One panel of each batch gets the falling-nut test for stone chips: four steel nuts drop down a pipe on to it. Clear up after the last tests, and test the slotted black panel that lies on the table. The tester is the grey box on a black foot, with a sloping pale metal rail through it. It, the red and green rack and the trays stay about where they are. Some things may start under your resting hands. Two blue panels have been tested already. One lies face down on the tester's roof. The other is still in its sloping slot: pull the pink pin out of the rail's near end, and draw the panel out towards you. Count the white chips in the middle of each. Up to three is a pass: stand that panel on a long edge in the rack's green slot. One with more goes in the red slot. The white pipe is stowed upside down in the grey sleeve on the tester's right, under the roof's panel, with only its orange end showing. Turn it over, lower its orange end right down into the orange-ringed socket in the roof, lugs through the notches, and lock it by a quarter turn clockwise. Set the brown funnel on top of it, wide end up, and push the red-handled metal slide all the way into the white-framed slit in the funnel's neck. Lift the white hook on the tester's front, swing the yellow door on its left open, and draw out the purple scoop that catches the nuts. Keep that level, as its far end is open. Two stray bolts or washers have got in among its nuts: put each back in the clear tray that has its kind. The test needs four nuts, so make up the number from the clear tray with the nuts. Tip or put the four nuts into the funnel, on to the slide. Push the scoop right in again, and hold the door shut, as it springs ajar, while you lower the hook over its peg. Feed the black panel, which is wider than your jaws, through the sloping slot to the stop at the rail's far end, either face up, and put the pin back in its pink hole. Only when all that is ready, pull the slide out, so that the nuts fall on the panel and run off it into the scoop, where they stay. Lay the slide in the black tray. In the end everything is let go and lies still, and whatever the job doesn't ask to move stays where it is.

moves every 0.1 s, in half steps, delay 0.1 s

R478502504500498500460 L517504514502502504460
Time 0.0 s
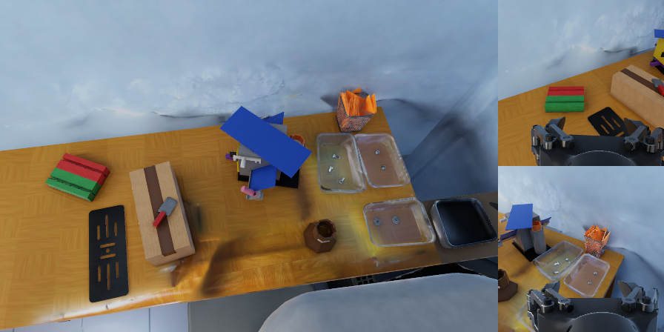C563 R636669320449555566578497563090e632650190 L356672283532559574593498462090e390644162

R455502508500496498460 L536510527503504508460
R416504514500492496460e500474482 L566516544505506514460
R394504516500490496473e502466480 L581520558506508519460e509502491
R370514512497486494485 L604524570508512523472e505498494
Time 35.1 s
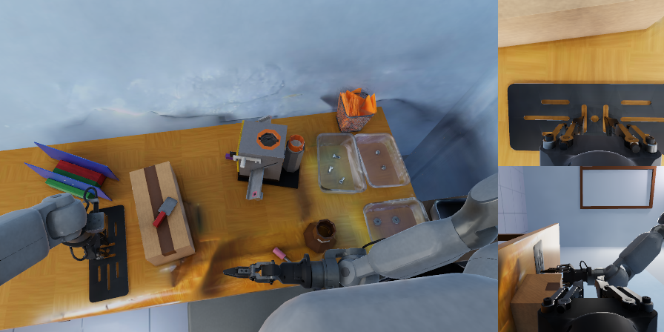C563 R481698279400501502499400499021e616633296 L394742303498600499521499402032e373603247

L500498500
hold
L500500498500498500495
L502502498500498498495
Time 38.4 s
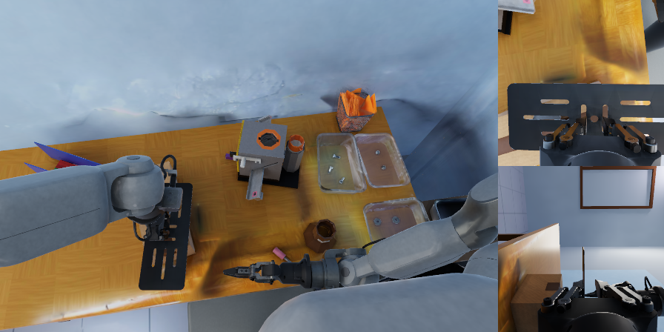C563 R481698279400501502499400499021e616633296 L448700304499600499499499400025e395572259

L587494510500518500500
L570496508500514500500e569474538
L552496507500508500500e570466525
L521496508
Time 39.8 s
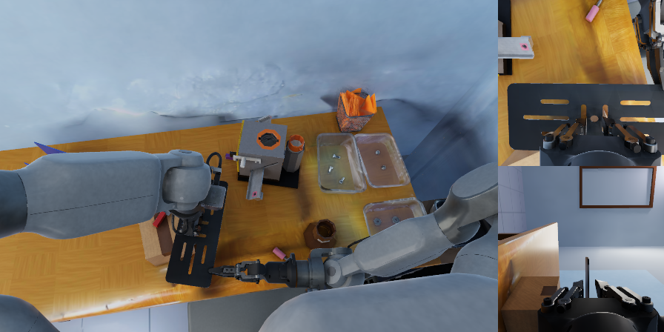C563 R471698280400501502499400498021e609637301 L465699306498600500488499401025e413565270

R476502496
R490500499
hold
hold
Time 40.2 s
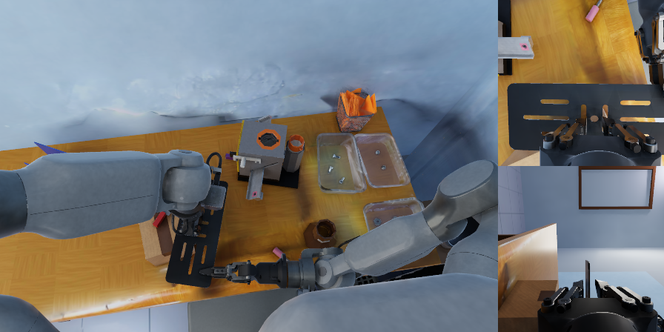C563 R467698279400500501500400498021e606639303 L465699306498600500488499401025e413565270

hold
R500502500498500500479
R500502500500498500479
R500500500500500500487
hold
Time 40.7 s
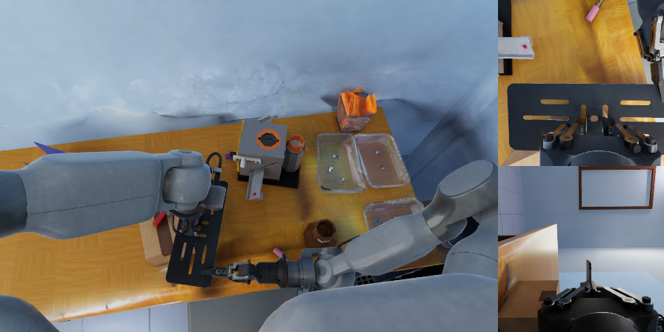C563 R467698279400501501499400499002e606639303 L465699306498600500488499401025e413565270

hold
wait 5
L500500500500500500514
L500500500500500500505
hold
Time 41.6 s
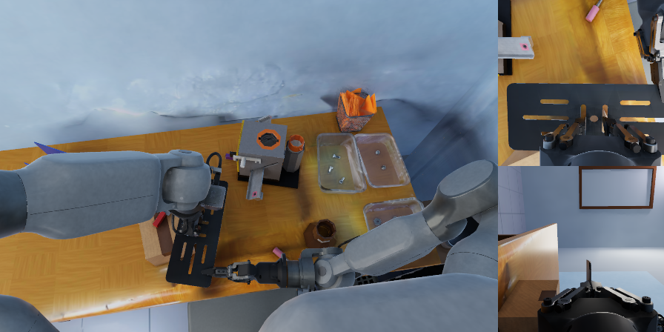C563 R467698279400501501499400499002e606639303 L465699306498600500488499401030e413565270

hold
hold
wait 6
R502514500 L500478500
R502526500 L500456500
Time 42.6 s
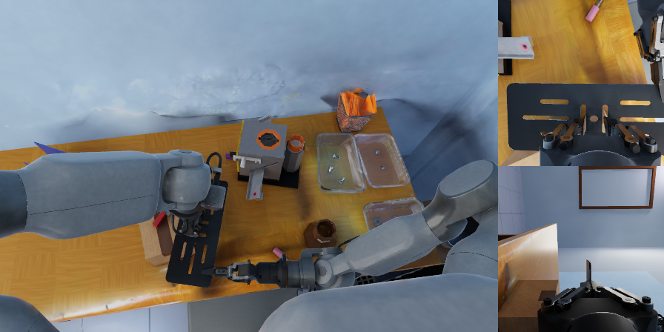C563 R467698279400500501500400499002e606639303 L465698306498600499488499401030e413564269

R518530506497500486498 L502448504e528450460
R533520507496500474498 L502452504e538448461
R556506521495502463498 L495472506
R570504527494502455498 L498492504
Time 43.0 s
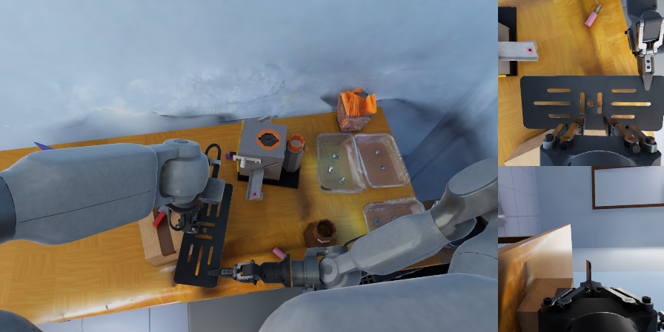C563 R472704280401514500486401502002e610633301 L466689306498600500487499401030e417556263

R579500535497502449498 Le523484494
R581498538497502449498 Le527482494
R579496539499504450498e557402425 L496498502
R577496537499504450498e542418432
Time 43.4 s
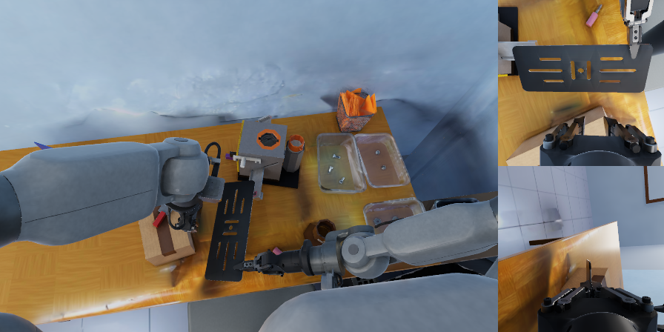C563 R487708284413549498451413508002e621611291 L466689306498600500487499401030e420554262

R561494536498504462498
R551500539501502472498
R535514537501500484498 Le514492497
R521520538 Le516490497
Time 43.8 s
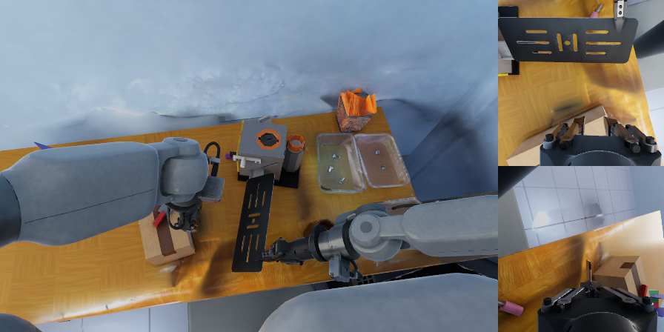C563 R499708290428570498431429511002e625599283 L466689306498600500488499401030e421554262

R512516525
R507510509
R502504500
R502504500
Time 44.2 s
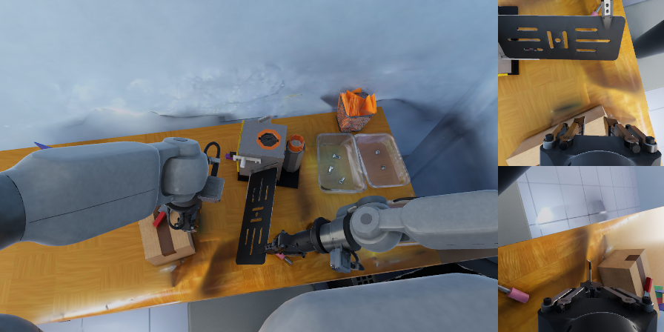C563 R501710293429571498430430510002e625599283 L465689306498600500488499401030e422553261

R502504500
R502504500
R502504500
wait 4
R501500506
R503502510
R505502512
R503502510
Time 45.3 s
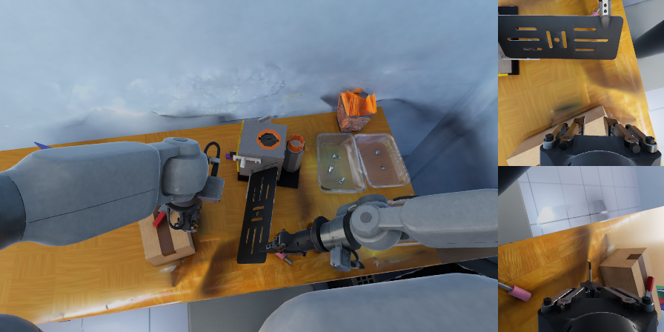C563 R501711295429571498429430510002e625599284 L465689306498600500488499401030e422553261

R503502510498500500498
R503502510
R503500512
R501500510
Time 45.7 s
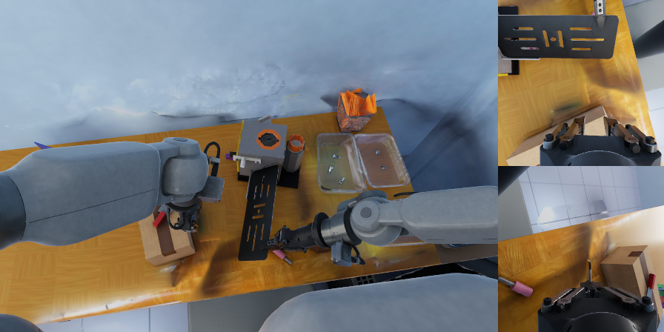C563 R502712297430571498429430511002e624598284 L465689306498600500488499401030e422553261

R501500512
R501498512
R501498512
R501498514
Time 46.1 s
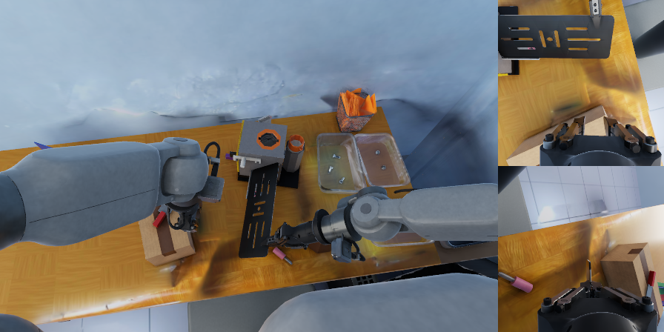C563 R502712299430571498429430511002e624598284 L465689306498600500488499401030e422553261

R503500514
R503500514
R503498514
R501498514
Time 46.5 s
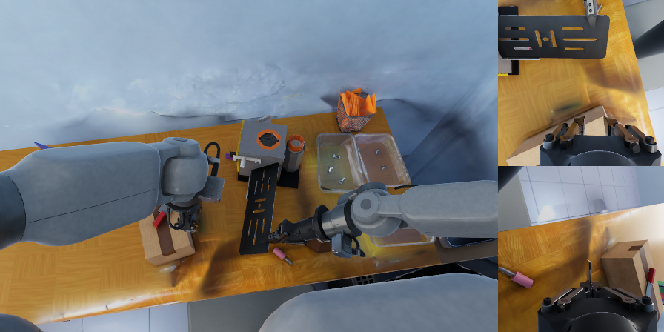C563 R503712301429571498429430511002e624598285 L465689306498600500488499401030e422553261

R501498514
R503500514
R503500514
R501500514
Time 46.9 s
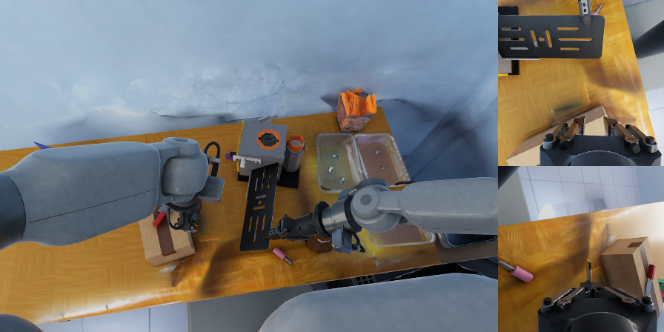C563 R503712303430571498429430511002e623598285 L465689306498600500488499401030e422553261

R501498514
R501498514
R501498510
R501500510
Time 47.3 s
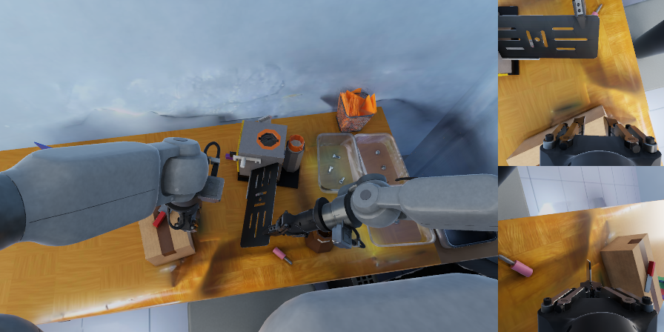C563 R504712306430571498429430511002e623598285 L465689306498600500488499401030e422553261

R501500510
R501500514
R501498514
R503498512e504508498
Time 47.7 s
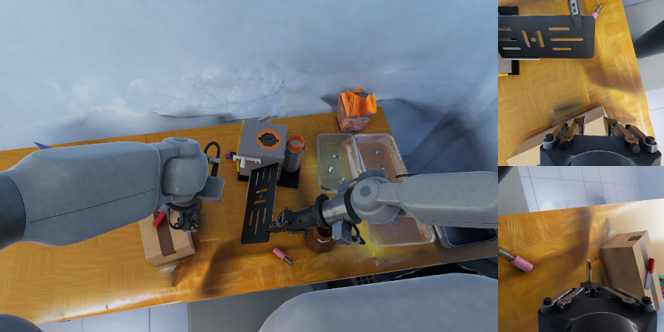C563 R504712308430571498429430511002e622598286 L465689306498600500488499401030e422553261

R503498512e504508498
R501498514
R501500514
R501500514
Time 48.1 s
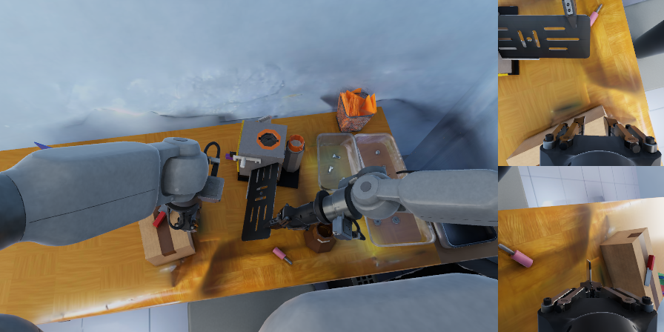C563 R504712310430571498429430511002e623598286 L465689306498600500488499401030e422553261

R501500512
R501498512
R501498512
R501500512
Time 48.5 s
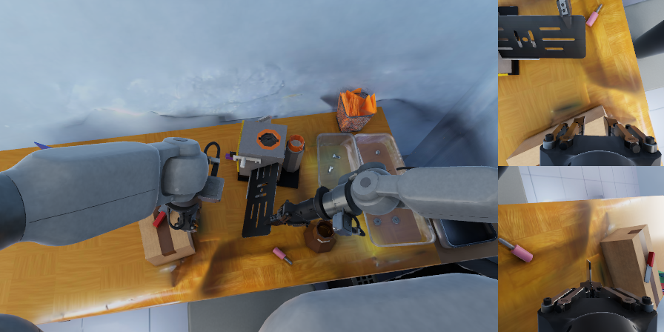C563 R505712313430571498429430511002e622598287 L465689306498600500488499401030e422553261

R501500512
R501498512
R501498510
R501500510
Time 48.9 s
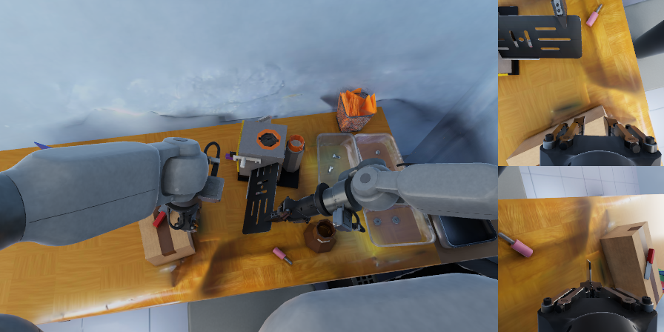C563 R505712315430571498429430511002e621598287 L465689306498600500488499401030e422553261

R501500510
R501498514
R503498514
R503500514
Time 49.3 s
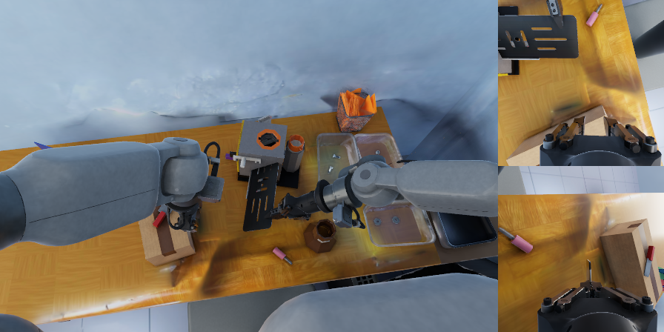C563 R505712317430571498429430511002e621598288 L465689306498600500488499401030e422553261

R501500512
R501500512
R501498512
R501498514
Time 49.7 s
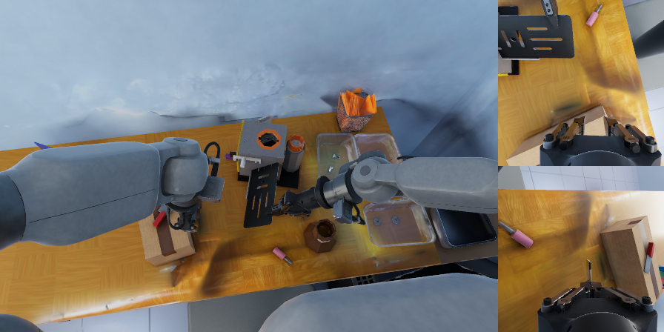C563 R506712319430571498429430511002e620598288 L465689306498600500488499401030e422553261

R501500514
R501500512
R501500512
R503498512
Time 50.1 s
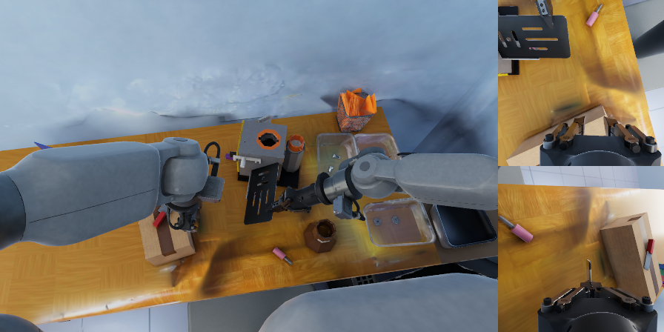C563 R506712322430571498429430511002e620598289 L465689306498600500488499401030e422553261

R503498512
R501500514
R501500512
R501500510
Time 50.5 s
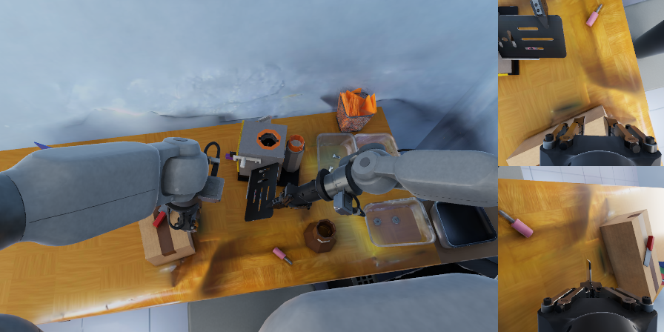C563 R507712324430571498429430511002e619598290 L465689306498600500488499401030e422553261

R501498510
R501498512
R501500512
R501500512
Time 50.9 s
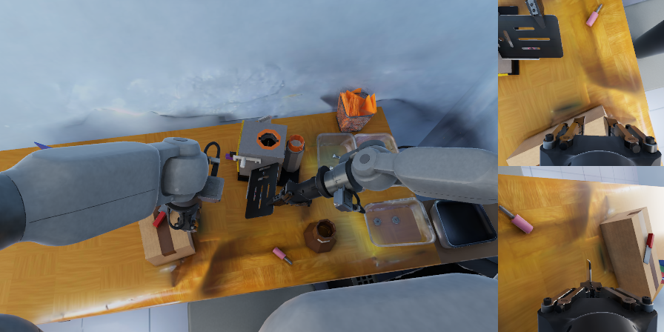C563 R507712326430571498429430511002e618598290 L465689306498600500488499401030e422553261

R501500512
R503498514
R503498514
R501500514
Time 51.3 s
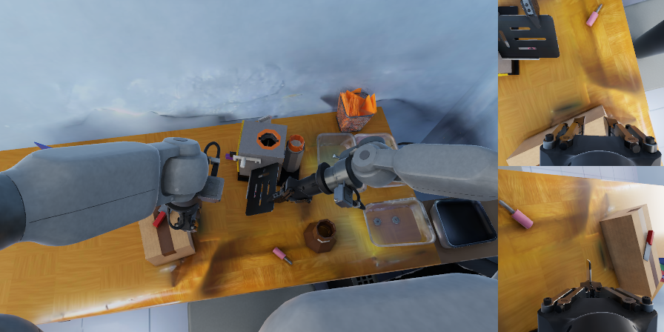C563 R507712328430571498429430511002e618598291 L465689306498600500488499401030e422553261

R501500514
R501500512
R503500512
R501498512
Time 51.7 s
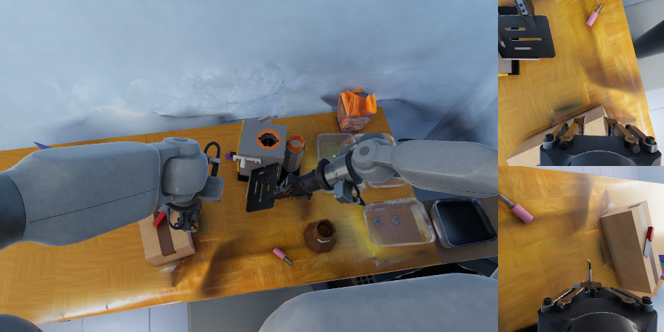C563 R508712331430571498429430511002e617598292 L465689306498600500488499401030e422553261

R501498514
R501500514
R501500510
R501500508
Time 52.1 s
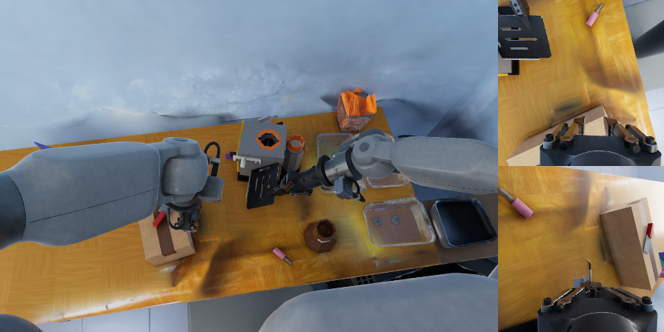C563 R508712333430571498429430511002e616598293 L465689306498600500488499401030e422553261

R501500510
R503500512
R503498512
R501498514
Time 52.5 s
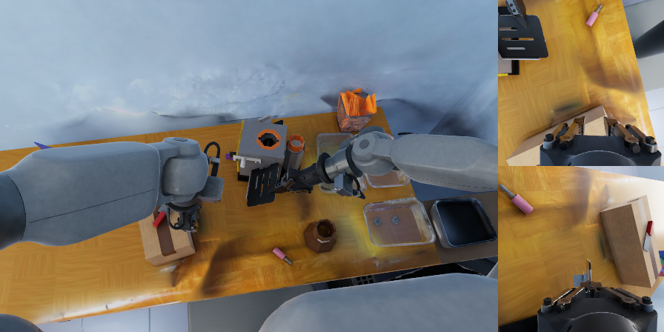C563 R508712335430571498429430511002e616598293 L465689306498600500488499401030e422553261

R501500516
R503500516
R503500512
R503500512e487492509
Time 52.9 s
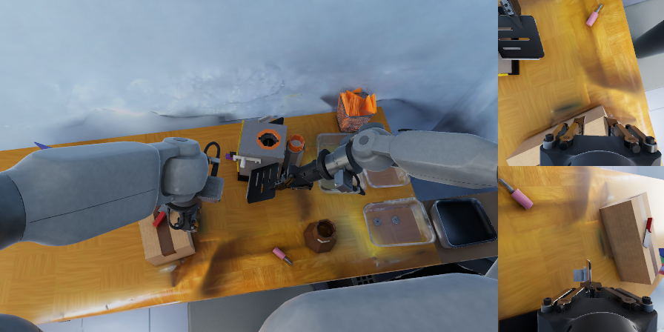C563 R509712337430571498429430511002e615598294 L465689306498600500488499401030e422553261

R503500514e485492509
R503500514
R503498514
R503498512
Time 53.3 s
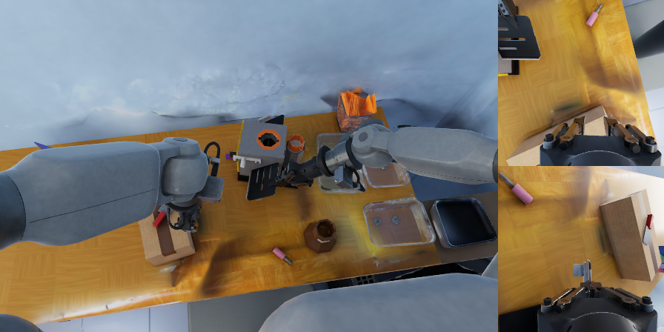C563 R509712340430571498429430511002e613597295 L465689306498600500488499401030e422553261

R503500514
R503500516
R503498514
R501498510
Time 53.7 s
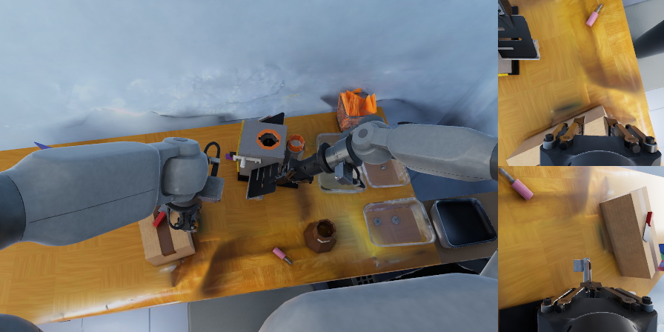C563 R509712342430571497429430511002e612597296 L465689306498600500488499401030e422553261

R503500512
R503500516e487494509
R503500514e485492509
R503500512
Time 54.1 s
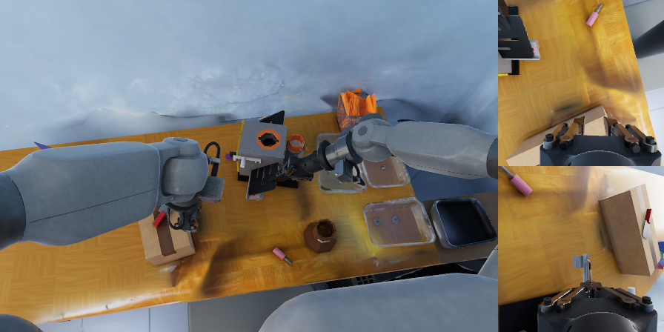C563 R509712344429571498430430511002e611597297 L465689306498600500488499401030e422553261

R503498512
R503498512
R500500500
R500500500500500500498
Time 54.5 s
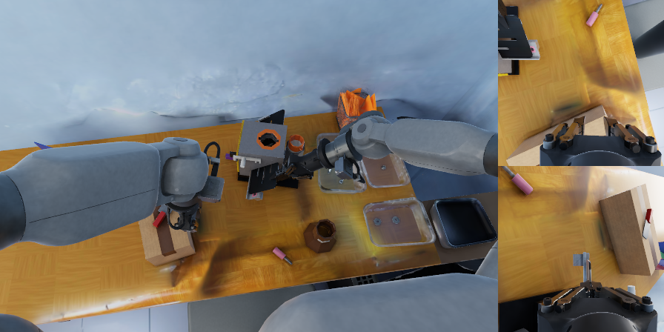C563 R510712344429571497429430511002e609597298 L465689306498600500488499401030e422553261

hold
hold
hold
hold
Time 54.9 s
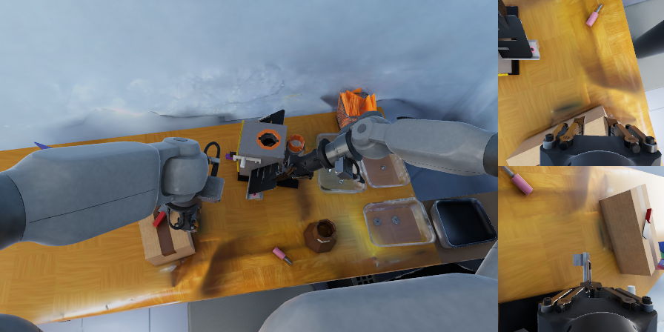C563 R510712344429571497429430511002e609597298 L465689306498600500488499401030e422553261

R500500502500500500520
R500500502500500500520
R500500500500500500516
R498500498500500500505
hold
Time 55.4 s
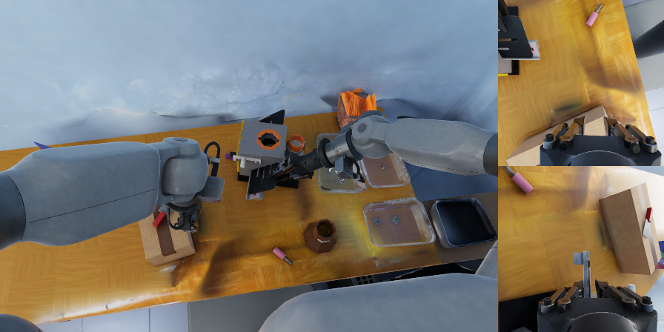C563 R510712345429571497429430511021e609597298 L465689306498600500488499401030e422553261

hold
hold
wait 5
R516484495506508499510 L505504509503496492495
R531468493514514497510 L510508517505490484495
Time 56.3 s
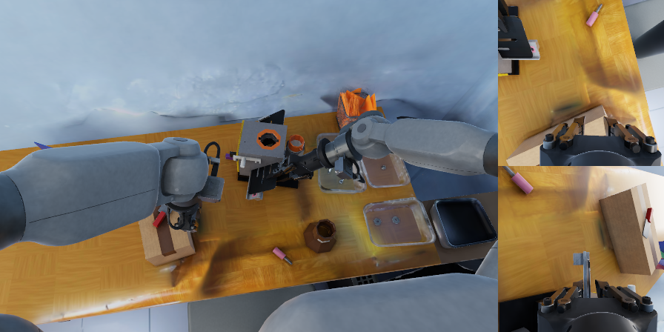C563 R510712345430571498429430510023e611596296 L466689307499600500488500401030e421553261

R538456479512526497507 L516516528508482477494
R537454473506536497500 L521520534511478471494
R518466459492544497500 L524524540513472463494
R502480456482550496500 L526526543516470459494e426552497
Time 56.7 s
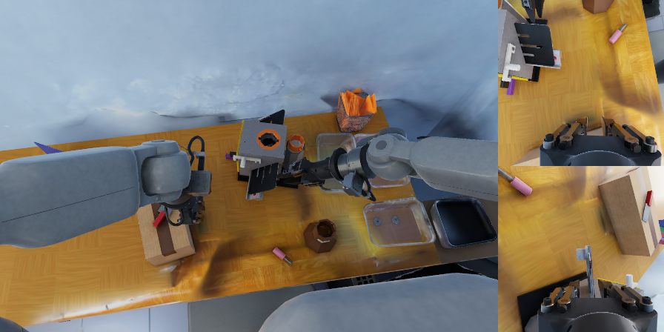C563 R517706342435574517429433522030e621591285 L470691314517598510502509400022e411559261

R492492451476550494500 L526528543514470459494e428560497
R491498449476548494500 L526528543514470459494
R490506451476546494500e504508500 L526528545514468459494
R490512451476546494500e499518514 L526530543514468459494
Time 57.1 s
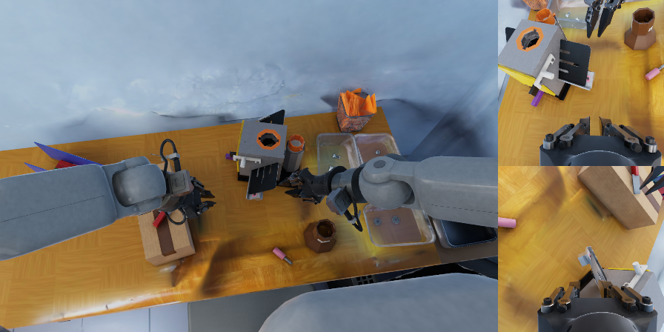C563 R517705335448581528442442558030e623589280 L475696325541587528527518405015e396572261

R488522451476548496500 L528528543514470459495
R489530449476548496500 L528528543514470459500
R489536447476546494500 L528528545514470457500e459602514
R489536449476546494500e451516558 L524530546514468457500e468606519
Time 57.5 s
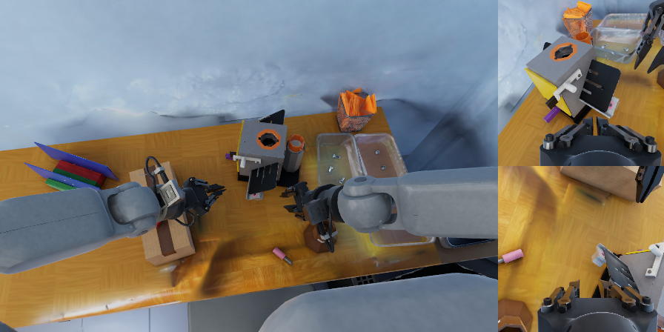C563 R517709327463588531467456584030e620592286 L481700335556567548552516416008e387589263

R487536449474546494500e424484563 L522530546514468459500
R490536453477546492500 L524530546516470461500
R492534459479546490500 L520528540513474467500
R494536459477546492500e417492551 L519528534509478471500
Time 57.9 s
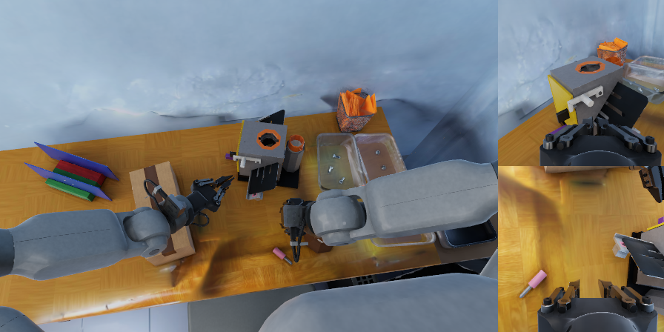C563 R516717318478594526500474596030e607592297 L485704345559543568573507432008e384609269

R494536461479546492500e420494543 L514518527508484479500
R493534463479548492500 L508516519505488484500
R492534461477548492500 L505508511503494492500e496538496
R493534463479550492500e419488527 L502506502e491526487
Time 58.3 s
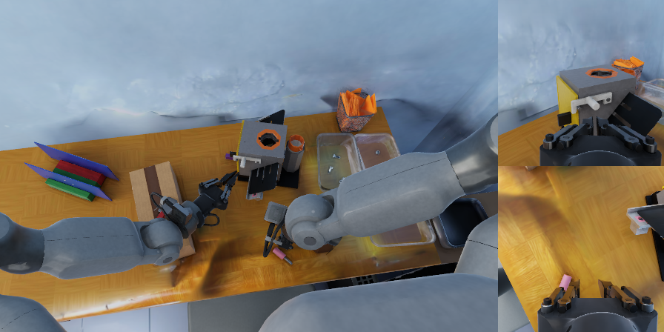C563 R516724309491599514534490593030e592591305 L488707350557531576580499440008e386620273

R495532467481544492500e422480521 L496500502
R502528478485536491500
R499520488490528495500
R499516488492520497500
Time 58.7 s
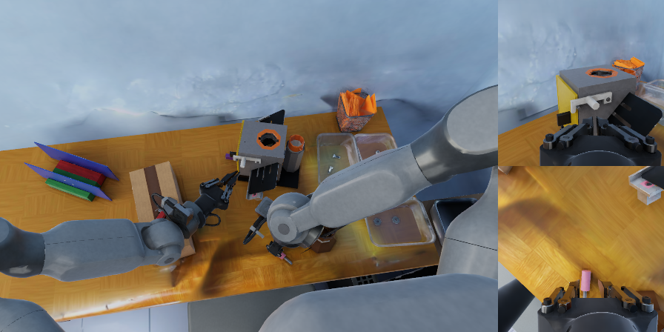C563 R516729302498600502561500579030e581590309 L488707350557531576580498441008e385623272

R499508494496510498500e482496502
R498504502e486492501
R501500506
R501500506
